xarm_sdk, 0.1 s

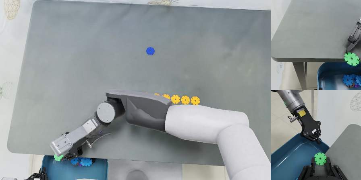R 134 256 13, -51 67 -55, 78 62 3, 26. L 71 340 -61, 74 -6 -67, -1 -100 7, 3. Camera 147 6 854, 25 2 -97, 4 -100 -1
right.set_servo_cartesian([133.9, 255.9, 12.5, 176.7, -56.7, 131.2])
right.set_gripper_position(310)
left.set_servo_cartesian([71.0, 339.6, -60.6, 173.6, -47.9, 4.0])
left.set_gripper_position(32)

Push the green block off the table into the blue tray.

right.set_servo_cartesian([118.5, 262.8, 17.2, 176.8, -57.2, 131.1])
right.set_gripper_position(420)
left.set_servo_cartesian([71.1, 339.5, -60.6, 173.7, -47.9, 3.9])
left.set_gripper_position(0)
